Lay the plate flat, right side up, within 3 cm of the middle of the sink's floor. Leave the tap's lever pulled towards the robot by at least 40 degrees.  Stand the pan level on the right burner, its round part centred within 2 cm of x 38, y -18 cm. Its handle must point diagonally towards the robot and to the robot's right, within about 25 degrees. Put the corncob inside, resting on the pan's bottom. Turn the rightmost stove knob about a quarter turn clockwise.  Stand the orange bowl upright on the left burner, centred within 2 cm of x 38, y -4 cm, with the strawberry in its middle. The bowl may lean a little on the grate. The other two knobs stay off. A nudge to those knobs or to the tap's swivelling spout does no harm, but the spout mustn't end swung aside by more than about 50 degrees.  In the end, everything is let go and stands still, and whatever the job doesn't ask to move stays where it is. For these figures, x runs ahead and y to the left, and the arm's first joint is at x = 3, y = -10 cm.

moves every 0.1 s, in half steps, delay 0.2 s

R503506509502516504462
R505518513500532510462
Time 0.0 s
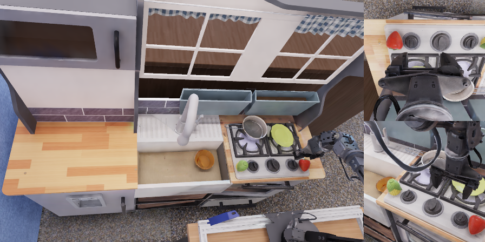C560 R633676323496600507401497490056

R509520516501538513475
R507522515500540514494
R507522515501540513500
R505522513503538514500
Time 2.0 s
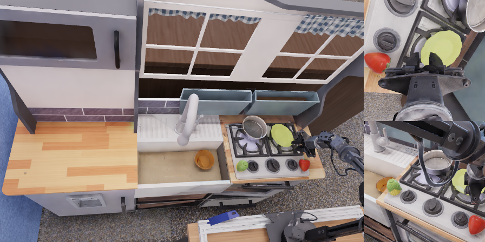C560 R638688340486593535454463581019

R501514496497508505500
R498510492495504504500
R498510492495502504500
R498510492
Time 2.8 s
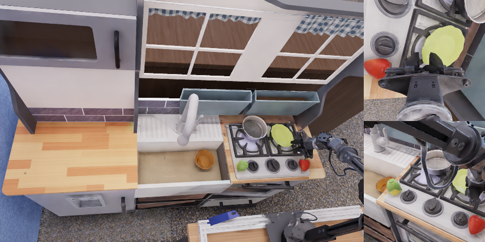C560 R639690340487592536463462585019

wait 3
R499506502514498505500
R499514502525498510500
R502518497526502511500
R504518498526502511500
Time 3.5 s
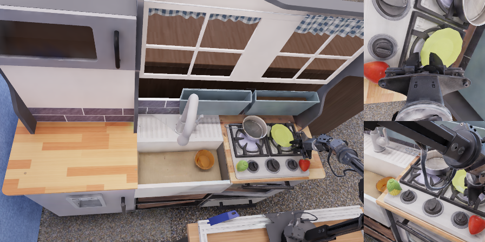C560 R638691341482589541464455582019

R501518498528502512500
R498518499527502514500
R496516509514500507500
R492514521
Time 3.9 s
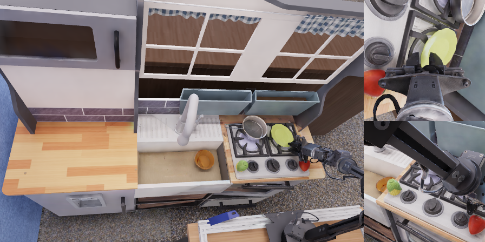C560 R638694341475577559468436570019

R487510525501498498493
R490508525501498498493
R491504516499496497484
R497500508499498497487
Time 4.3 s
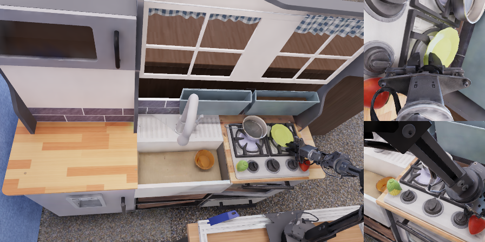C560 R637698343473574562472433569015

R496502502499498497494
R496504499499498497494
R496504499498498499494
R494480498
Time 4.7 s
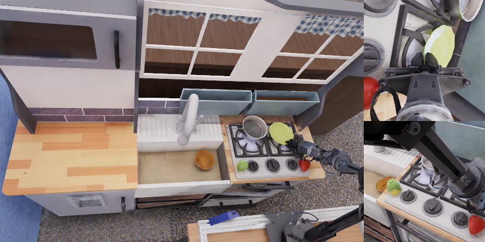C560 R638696346474573563471432567007

R494456498500496500494
R496420499502494497494
R498394503504496498495
R499422504508494496500
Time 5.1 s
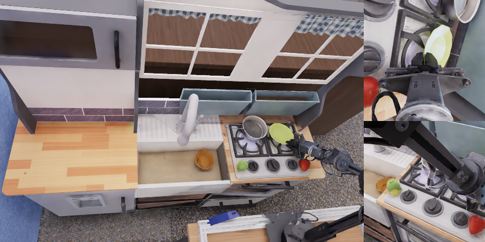C560 R637694344474575560473434571006

R498462506508496496500
R497488501
R497492501
R497492501
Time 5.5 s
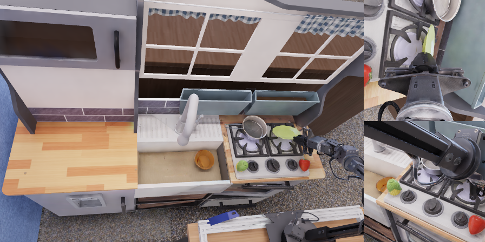C560 R637683344475575561472434570002

R497492501
R497492501
R497494501
hold
hold
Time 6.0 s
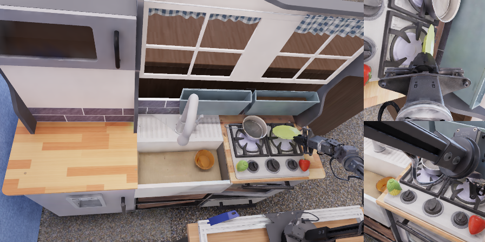C560 R637683344475575561471433569002

hold
R476488488498490499499
R448476476496480499499
R439470472498478499499
R437476476499476497499
R432486475498476496499
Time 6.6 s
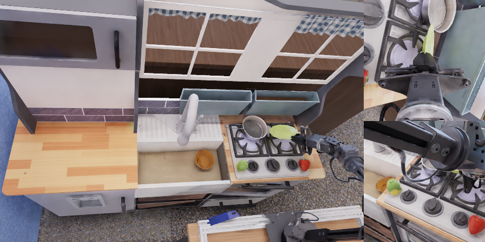C560 R631678343470575559465434566002

R433488478498476496499
R430492478499476497499
R427498479499478497499
R435502482498480496499
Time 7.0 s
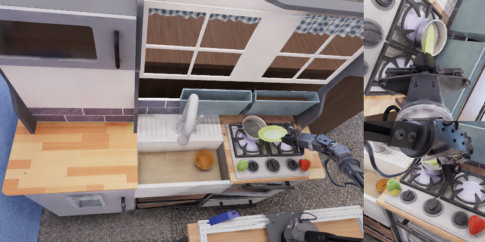C560 R618675339463576553453435560002

R434500483499478497499
R431496487501478496499
R431496487502478497499
R430500485499476497499
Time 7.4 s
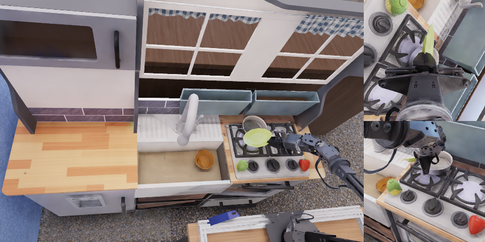C560 R603675334456578544443437553002

R429502483498478496499
R431504484498478496499
R431506484499476497500
R429510487499478497500
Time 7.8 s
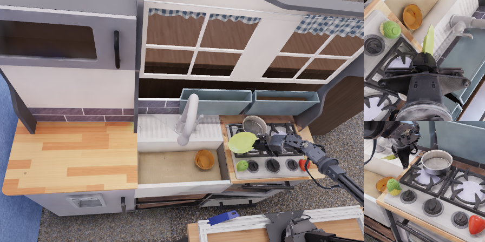C560 R589674330451579536434439544002

R430510485498478496500
R431520487498476496500
R431530491498476496500
R434536493497478498499
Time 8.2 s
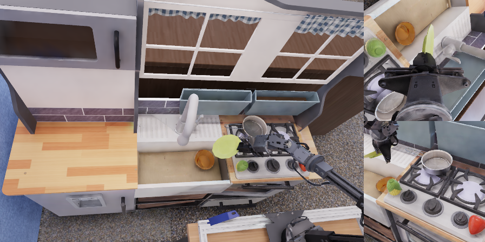C560 R575674327447580527427440533002

R440546495498478499500
R444556500499478497500
R450558502495480497500
R453562501495480497500
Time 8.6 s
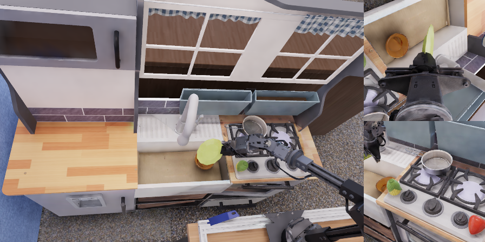C560 R563681325445582517420443520002

R456566501494478498500
R457566499492480497499
R462570503495486497499
R465572505498490499499
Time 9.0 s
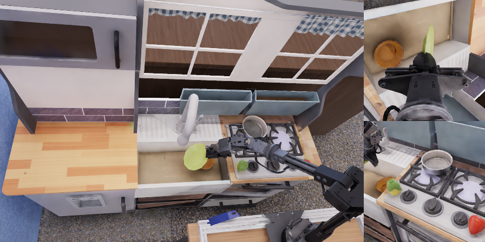C560 R554692326445583507417445507002

R468572504498492499499
R475576505
R479572502
R487566498
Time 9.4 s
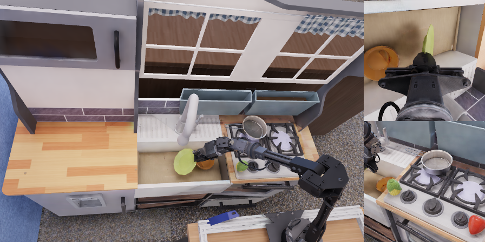C560 R547704326445584501416445500002

R493544500
R506534502
R514532505499504497499
R517532504498506496499
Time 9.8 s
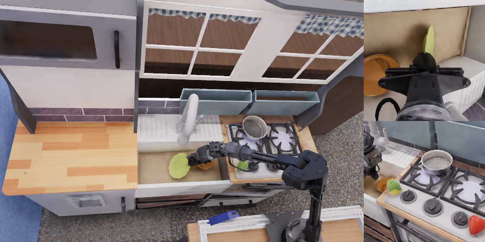C560 R544714326445584500416445499002

R518528503498506496499
R516530501498506496499
R518530503
R520532499
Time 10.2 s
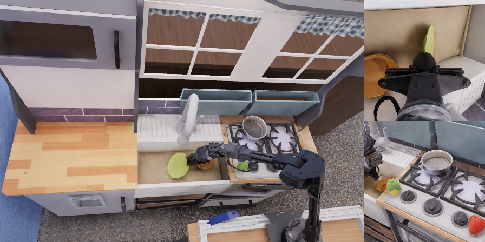C560 R544715327444583501417444498002

R523534499496504495499
R526536498496504495499
R525536495496504495499
R524532497495506494517
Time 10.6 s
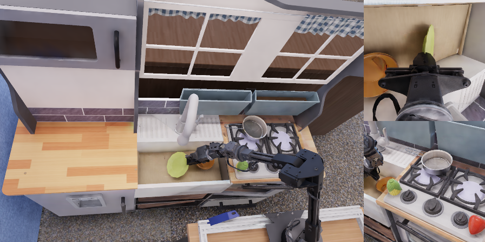C560 R543715327442582502418442497002

R523532494494504491517
R519528494496504492512
R509510501
R508508503
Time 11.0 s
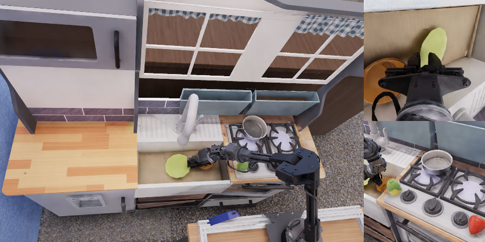C560 R546720326444583500417444500016

R506508502
R506506499
R503504499
hold
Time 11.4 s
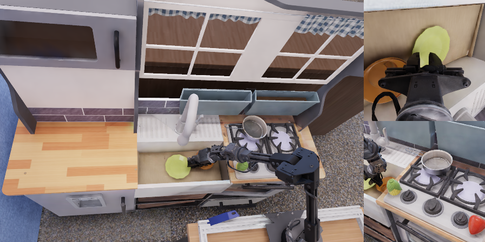C560 R547721326445583501417445500017

hold
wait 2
R514472497499500502500
R528444498
R519436501497514501500
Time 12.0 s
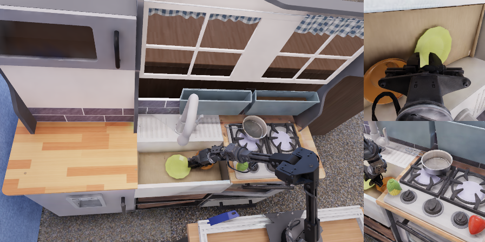C560 R548721326446584501416446501017

R499438504498528499500
R494448498498532496500
R494446498497534498500
R494446498497532498500
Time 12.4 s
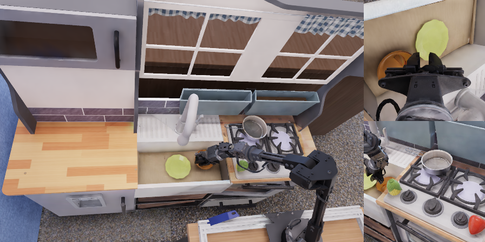C560 R553712327448585506416448518017

R499448502497532498500
R504454501495532497500
R510458500493530495500
R520464506493532495513
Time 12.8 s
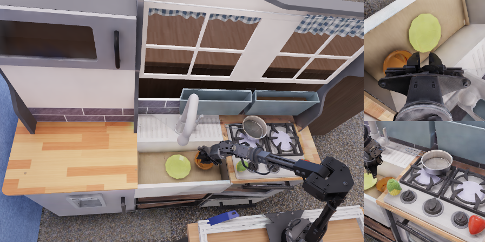C560 R553704328454588514423452543017

R531470514495534497513
R537474516495534497507
R537476513493536495500
R542478517493536493500
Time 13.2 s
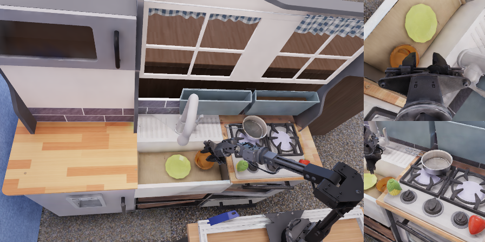C560 R557698330461589522435456563029

R540480516493534493500
R540476520495536497500
R537472523497536498500
R538472522495536497500
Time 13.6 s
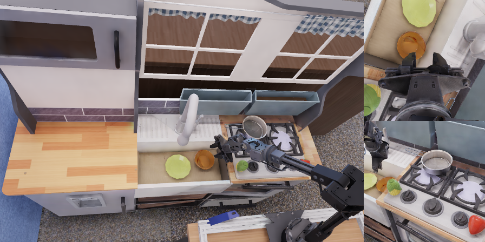C560 R565696333470592525453463580029

R541478519493536495500
R541478521495536494500
R541476521495536494500
R542476520493538495500
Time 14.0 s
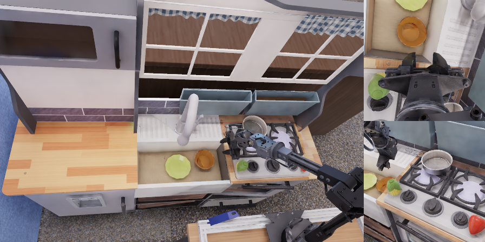C560 R574693336481595526476470592029

R542476520495536497500
R542480520495536494500
R542484520493538493500
R541486519493538493500
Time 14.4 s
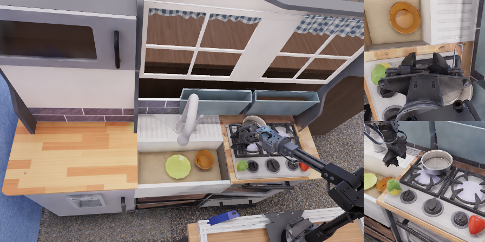C560 R582691339490597524500476597029

R543486518493536493500
R526490511496520495500
R525498510497520498500
R526504508495524497500
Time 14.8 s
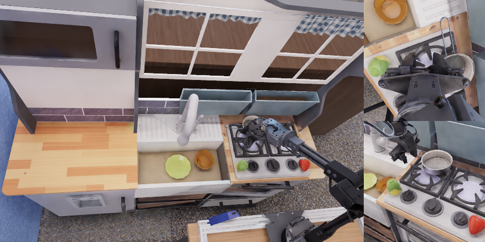C560 R589687343499598522524479595029

R528504509495524494500
R523504509495518494500
R518504505495514497500
R518504505497514498500
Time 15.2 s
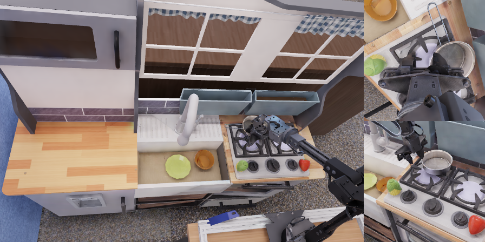C560 R594688344504598518537482591029

R517504507498514496500
R517504504496512495500
R514504505495512497500
R510500502497508498500
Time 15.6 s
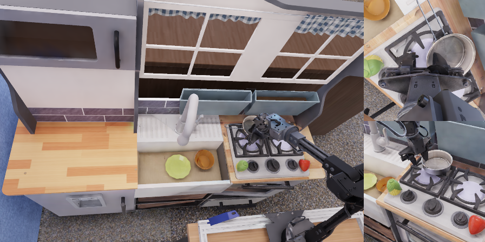C560 R597689345506599516546483587029

R506498502
hold
hold
R503496499
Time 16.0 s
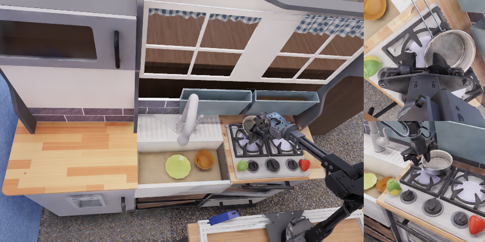C560 R598690346507599514549484586029

R503496499
hold
hold
hold
R502518501503498499500
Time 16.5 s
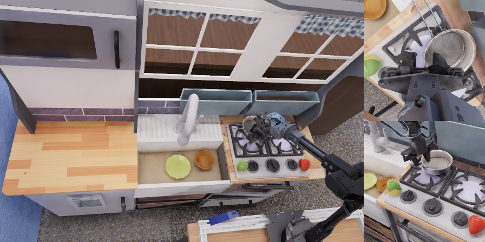C560 R598690346508599514549484586029

R505538503
R503538502
R506532499
R503518499500500500471
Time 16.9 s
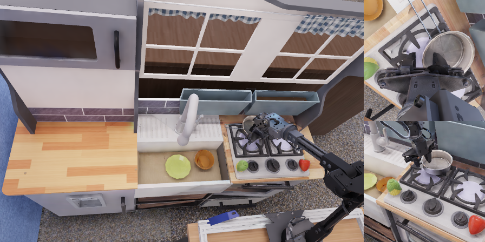C560 R598692347508598515549483585029

R500510500500498500471
R498506499500498500484
R498504499500498500495
R498504499500498500495
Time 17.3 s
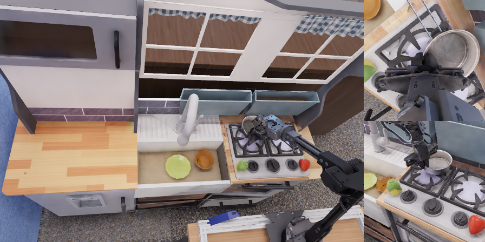C560 R599695347508599515549483585007

R498504499500498500495
R497474501
R496444502501498503495
R496454502
R495472504
R496486502
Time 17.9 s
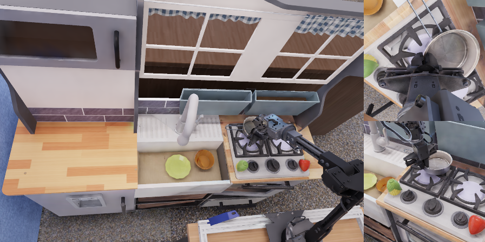C560 R600693346510599513548484586007

R496490502
R497490501
R497488501
R497490501
R499494502
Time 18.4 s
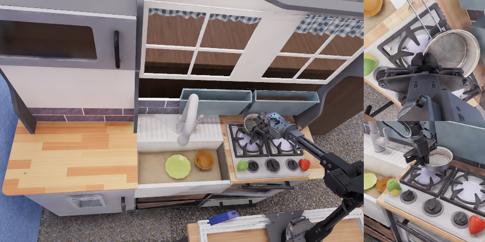C560 R599691347509599514548483586007

hold
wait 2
R512502496500484500495
R526504491500468500495
R534504490500466500495
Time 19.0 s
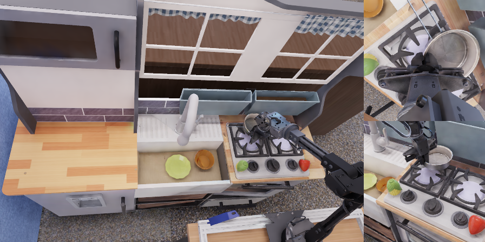C560 R599690347508599515545483588007

R536504491502466501495
R533502494502466501495
R535502495502466501495
R535502495502466501495
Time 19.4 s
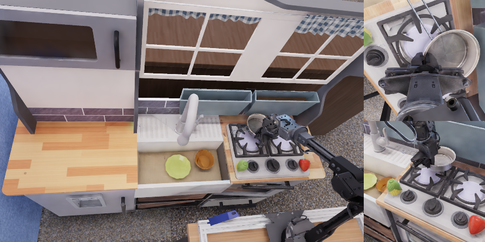C560 R605690345505599515520484597007

R537502496502466501495
R536502498502466501495
R534502500502466501495
R536502498500466500495
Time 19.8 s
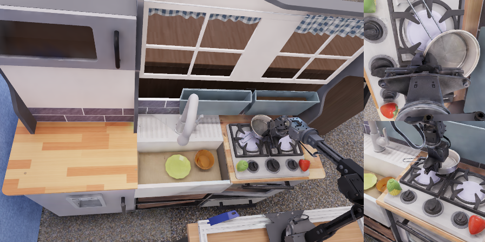C560 R612690345500599516492485598007

R534502497498466499495
R534504500499466502495
R534504507499466502495
R535504505500468500495
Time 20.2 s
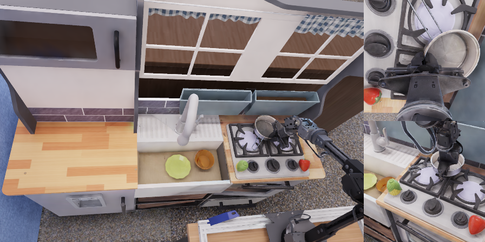C560 R618690345496599516465484592007

R533506506499466502495
R531508504497466501495
R533510506497466501495
R531508504497466501495
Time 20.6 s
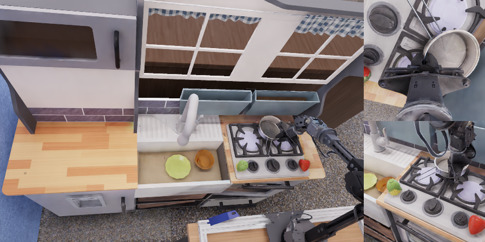C560 R625689346492599515441483579007

R531508507497466501495
R529508508497466501495
R528508509497466501495
R526508508496466502495
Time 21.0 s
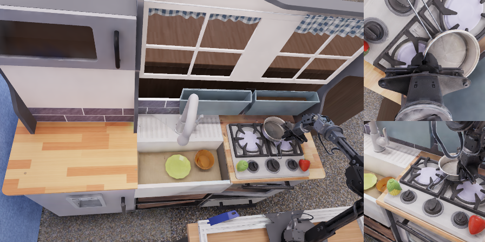C560 R631689347489599511422485560007

R526510508498466503495
R525510510499464502495
R525510510497464501495
R524510512496464499495
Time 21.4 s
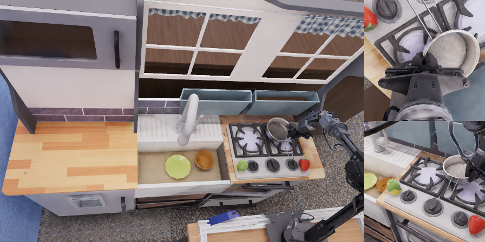C560 R636689349487599508408485537007

R525512510496464499495
R525514510497464498495
R523516509497464498495
R521520508496464499495
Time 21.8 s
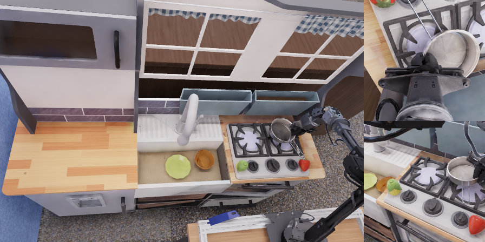C560 R639689352485599503402485511007

R521522508496462499495
R520526509496462499495
R519526508497466498495
R513522502497478498495
